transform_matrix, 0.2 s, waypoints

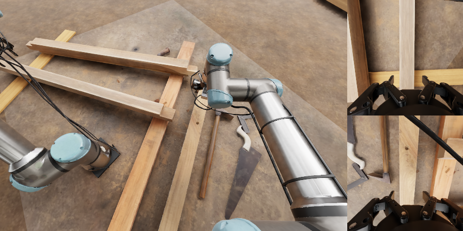R 583 160 158, 20 8 -98, -36 93 0, 87. L 63 1189 163, 0 -1 -100, -94 -33 1, 88. Camera 153 30 761, 34 27 -90, 62 -79 0
right matrix: -0.911 -0.358 0.202 0.583 -0.349 0.934 0.079 0.160 -0.217 0.001 -0.976 0.158; gripper: 0.087
left matrix: 0.334 -0.943 -0.002 0.063 -0.943 -0.334 -0.010 1.189 0.009 0.005 -1.000 0.163; gripper: 0.088

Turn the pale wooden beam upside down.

right matrix: -0.911 -0.359 0.203 0.584 -0.350 0.933 0.080 0.160 -0.218 0.002 -0.976 0.160
left matrix: 0.334 -0.943 -0.001 0.064 -0.942 -0.334 -0.009 1.189 0.008 0.004 -1.000 0.166
